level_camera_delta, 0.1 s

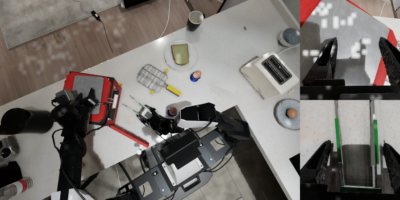R -44 846 84, -66 52 54, 63 0 77, 68. L -264 590 136, -14 54 83, 90 -29 33, 54. Camera 865, 0 98 18, 100 0 0

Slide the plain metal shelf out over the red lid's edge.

R500500500500500500501 L499497500500500500500
